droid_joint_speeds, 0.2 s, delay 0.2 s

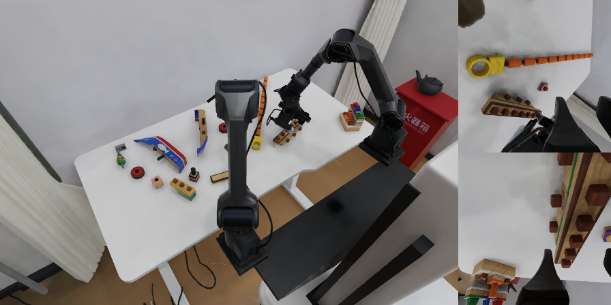R joints 30 130 -61 -45 43 -33, 316 -240 84, 10 -49 -87, 98 21 0, 57. L joints -34 122 -76 -60 12 -36, 393 -43 198, 38 -54 -75, 70 -36 62, 37. Camera -257 508 932, 53 -37 -77, -57 -82 0

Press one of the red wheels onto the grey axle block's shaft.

[0.00, 0.00, 0.00, 0.00, 0.00, 0.00, 0.54, 0.00, 0.00, 0.00, 0.00, 0.00, 0.00, 0.71]
